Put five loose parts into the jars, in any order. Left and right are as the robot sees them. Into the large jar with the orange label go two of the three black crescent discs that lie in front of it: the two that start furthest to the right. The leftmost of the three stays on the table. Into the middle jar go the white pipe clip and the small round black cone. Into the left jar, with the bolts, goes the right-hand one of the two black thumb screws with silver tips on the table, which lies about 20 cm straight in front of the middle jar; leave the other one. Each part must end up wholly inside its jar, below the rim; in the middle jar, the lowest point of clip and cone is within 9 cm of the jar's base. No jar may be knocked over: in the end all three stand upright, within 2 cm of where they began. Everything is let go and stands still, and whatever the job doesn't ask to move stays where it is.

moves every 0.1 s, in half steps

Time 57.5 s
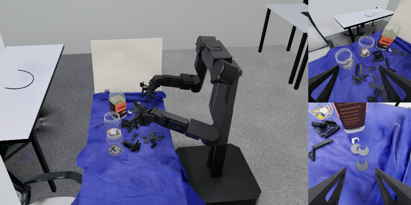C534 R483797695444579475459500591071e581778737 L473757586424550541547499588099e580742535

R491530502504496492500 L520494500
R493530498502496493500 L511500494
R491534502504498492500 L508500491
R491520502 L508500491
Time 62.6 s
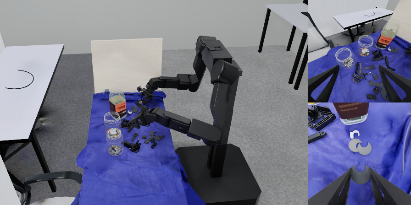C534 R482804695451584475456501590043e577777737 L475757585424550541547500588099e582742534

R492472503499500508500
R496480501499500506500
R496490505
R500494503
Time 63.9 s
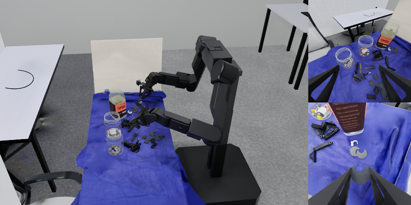C534 R478789694447581476458499591043e571776736 L475757585424550541547500588099e582742534

R428376439489498521500
R432386439489498521500e416480469
R437390438490498520500e414474473
R435390439492496519500
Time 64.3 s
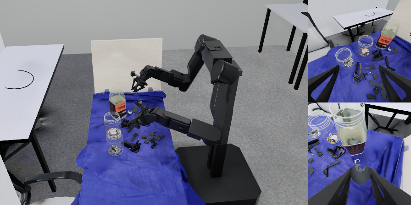C534 R465768685437572472459499591043e556772731 L475757585424550541547500588099e582742534

R432390439490498520500
R425404432491498517500
R417424432493498513500
R424456440495498509500
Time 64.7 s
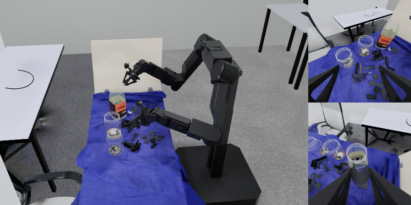C534 R451749675428561467458499591043e542766723 L475757585424550541547500588099e582742534

R441482452496498505500e449468476
R458506462e466476486
R464504470502498499500
R469494476498500501500
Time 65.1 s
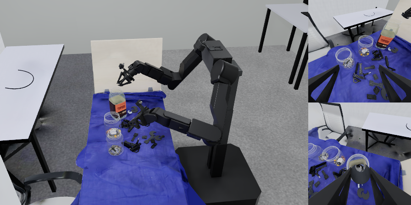C534 R443748670427559467458499591043e536762721 L475757585424550541547500588099e582742534

R476496473
R479504473
R482504476500498500500
R483502478
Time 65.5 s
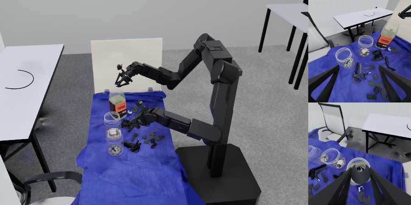C534 R440749668426559466459500591043e534761719 L475757585424550541547500588099e582742534

R483502478500498503500
R482500476
R487500480
R491496482
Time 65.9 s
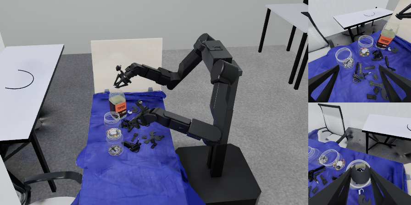C534 R438751667426558466459500591043e534761718 L475757585424550541547500588099e582742534

R492494483
R493494485
R495494484
R497494487
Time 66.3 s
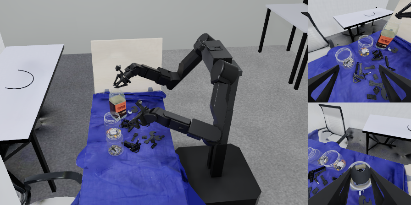C534 R438750665426557466458500591043e533760717 L475757585424550541547500588099e582742534

R498498494
hold
hold
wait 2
R497508500500500497500
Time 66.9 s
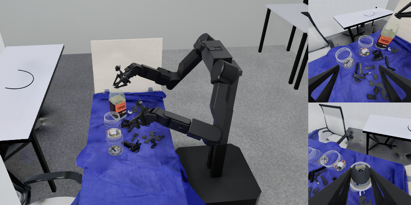C534 R437750665426558466458500591043e532760717 L475757585424550541547500588099e582742534

R497516500
R497522500502500493500
R501524502504500492500
R500514500502498496514
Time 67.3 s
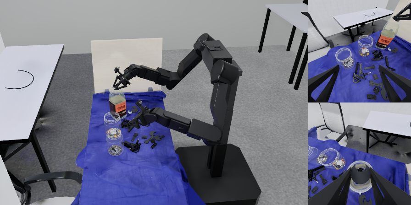C534 R437753665428561467458500591045e532760717 L475757585424550541547500588099e582742534

R500504500500498500506
hold
hold
hold
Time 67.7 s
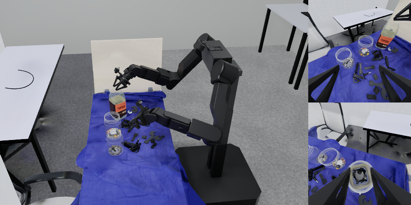C534 R437753665428561466457500590049e532760717 L475757585424550541547500588099e582742534

hold
hold
R506490505
R510478507498502501500
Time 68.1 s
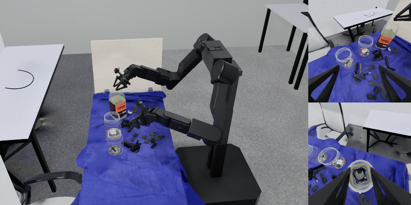C534 R438754665429562467457500590049e532760717 L475757585424550541547500588099e582742534

R534474522498508501500
R557474534500514500500
R554486534500512500500
R554516537501516494494
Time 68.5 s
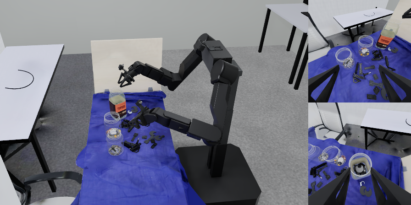C534 R445750669428563473465500594048e536763717 L475757585424550541547500588099e582742534

R554528547502522493494
R554530537501518494500
R546544533501520492500
R538552533501526489500
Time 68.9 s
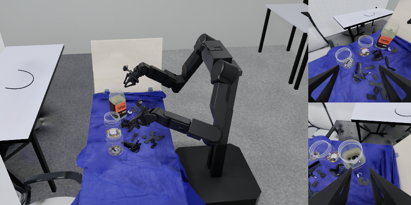C534 R453756678428568487481499598043e543768718 L475757585424550541547500588099e582742534

R534552522500522490500
R534558512499522488500
R532564518499528486500e535522480
R525554509497518490500e527516489
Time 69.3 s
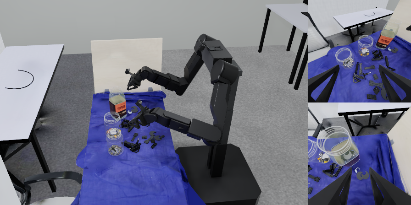C534 R457765683431572499499500600043e549772714 L475757585424550541547500588099e582742534

R524562512500520487500
R529576518499528483500
R526566505498518484500
R529570511497520482500
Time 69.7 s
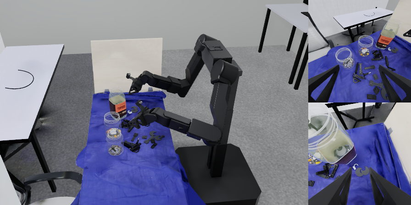C534 R460774685437577509514500599043e552774711 L475757585424550541547500588099e582742534

R528570526496530485500
R527566515496520485500
R530576512498518484500
R528576524496526485500
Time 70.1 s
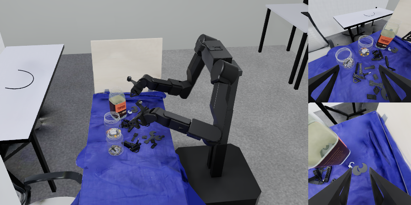C534 R463784689444581517531501595043e555776707 L475757585424550541547500588099e582742534

R530580520495524484500e521510491
R524580514496518485500e516506498
R514572515499512488500
R514568512499510488500
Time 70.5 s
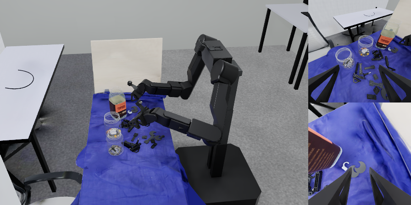C534 R465795692451584522542500591043e556776706 L475757585424550541547500588099e582742534

R516558511497510490500
R515550503497508492500
R514534502498506494500e501500512
R513532500498502494500e499500518
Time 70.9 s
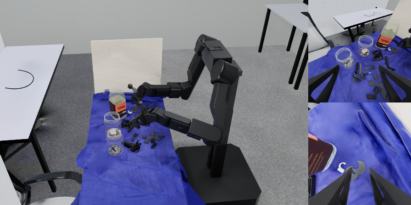C534 R466801692454586522547502588043e556776705 L475757585424550541547500588099e582742534

R504526505
R505526514
R506526511
R506524511
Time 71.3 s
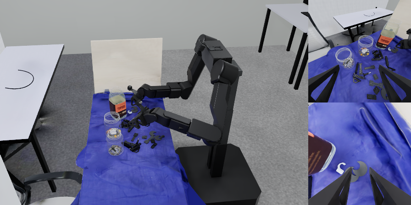C534 R465804692454586523546501589043e556776706 L475757585424550541547500588099e582742534

R506526511e496498518
R506522511e494498522
R504514515
R503506510
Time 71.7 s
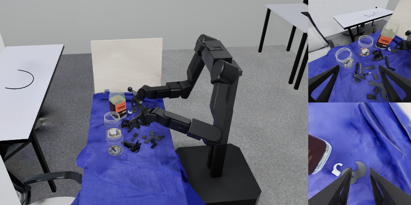C534 R466807693455587523546500589043e556776708 L475757585424550541547500588099e582742534

R504504505
R504504505
R504504505
R504504505
R504504505
hold
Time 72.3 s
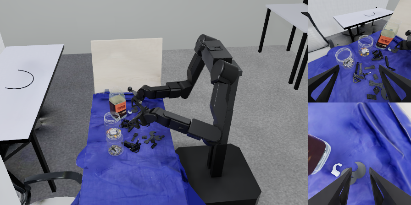C534 R466807693455586523546500589043e555776709 L475757585424550541547500588099e582742534

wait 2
R502510503
R504518505
R506526505
R508530504
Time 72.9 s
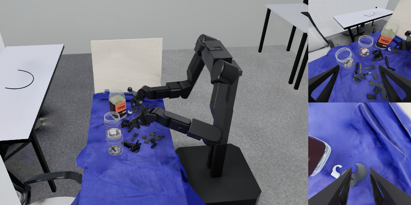C534 R465809694454586523546501589043e555776709 L475757585424550541547500588099e582742534

R511528504
R511520501e499500508
R510514500e499500508
R504508505
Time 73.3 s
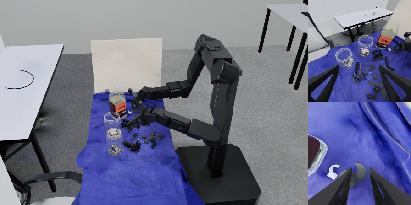C534 R465811694455586522546501589043e555776710 L475757585424550541547500588099e582742534

R504506502
R503506500
R504504499
R504504499
R502504499
R503510498
R503516498
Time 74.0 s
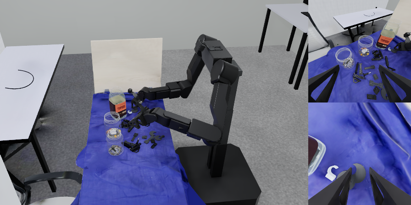C534 R465812694455586524546500589043e555776710 L475757585424550541547500588099e582742534

R504516499
R505516496
R502514496
R505512496e494498505
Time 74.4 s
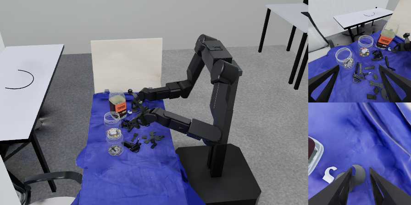C534 R465813695454585524547500588043e556776710 L475757585424550541547500588099e582742534

R505512496e495498506
R505512494
R505512494
R505512494
R505512494
R506512495
R506512495
R506512495
R505512494
R505512494
R505512494
R505512496
R505512496499500496492
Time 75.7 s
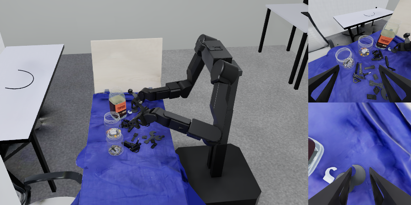C534 R465813695454585524547501588043e555775711 L475757585424550541547500588099e582742534

R505512494499500496492
R505512494499498496485
R504510492499498496485
R505506491499496496485
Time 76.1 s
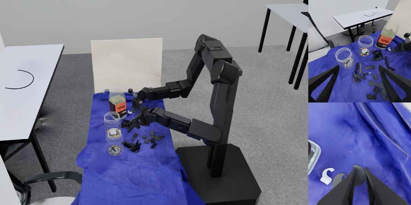C534 R465813696455586525548500588023e555775711 L475757585424550541547500588099e582742534

R506506488498496497486
R504506489499498498486
R504506489499498498492
R506506488499498498492
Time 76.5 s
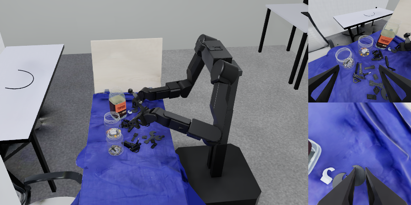C534 R465813696455586525548500588023e555775712 L475757585424550541547500588099e582742534

R505506491499498498492
R505506491
R507506492
R505506494
R505506494
R505506494
R505506494
R505506494
R505506494
R505506494
R505506494
R505506494
R505504494
R506496495
R506490495
R506472501
